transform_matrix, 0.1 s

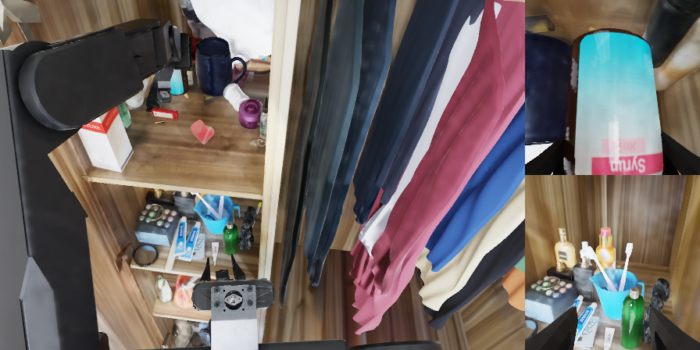R 328 39 218, 99 13 -1, 13 -99 1, 50. L 667 144 522, 71 2 -70, -2 100 1, 61. Camera -85 -9 977, 66 -6 -75, -5 -100 3
right matrix: 0.005 0.126 0.992 0.328 0.006 -0.992 0.125 0.039 1.000 0.005 -0.005 0.218; gripper: 0.050
left matrix: -0.701 -0.018 0.713 0.667 -0.008 1.000 0.017 0.144 -0.713 0.006 -0.701 0.522; gripper: 0.061

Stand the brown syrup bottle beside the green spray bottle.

right matrix: 0.005 0.126 0.992 0.328 0.006 -0.992 0.126 0.039 1.000 0.005 -0.006 0.218; gripper: 0.051
left matrix: -0.693 0.033 0.720 0.659 0.043 0.999 -0.005 0.139 -0.720 0.027 -0.694 0.525; gripper: 0.021
